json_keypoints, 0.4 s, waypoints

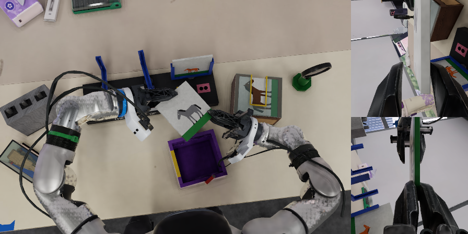R 294 -89 173, 37 87 32, 2 -35 94, 5. L 336 -1 206, 15 -93 -35, -3 35 -94, 28. Camera 70 17 958, 28 -3 -96, -11 -99 0
{"right": {"points": [250.2, -193.8, 134.5, 294.1, -84.6, 161.0, 294.7, -93.4, 184.3]}, "left": {"points": [318.0, 110.0, 247.7, 334.8, 7.0, 183.8, 336.3, -9.4, 228.6]}}

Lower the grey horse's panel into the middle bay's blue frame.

{"right": {"points": [250.0, -193.8, 134.5, 294.1, -85.5, 163.3, 294.6, -92.5, 182.0]}, "left": {"points": [318.3, 103.3, 244.6, 335.5, 0.5, 181.1, 336.6, -15.4, 222.9]}}
